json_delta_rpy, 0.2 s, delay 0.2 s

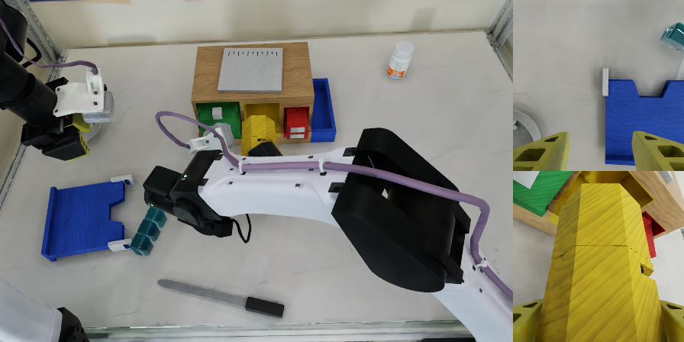R 329 34 81, 81 -39 -45, 2 -73 68, 64. L 329 324 159, 11 -21 -97, -98 -19 -7, 40. Camera -41 14 619, 54 4 -84, -1 -100 -5

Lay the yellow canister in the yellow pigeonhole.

{"right": {"position": {"x": -0.5, "y": 0.6, "z": 0.1}, "rotation": {"roll": 0.2, "pitch": -0.3, "yaw": 0.1}, "grip": 0.25}, "left": {"position": {"x": 0.2, "y": 0.0, "z": 1.1}, "rotation": {"roll": 0.2, "pitch": 0.2, "yaw": 0.2}}}
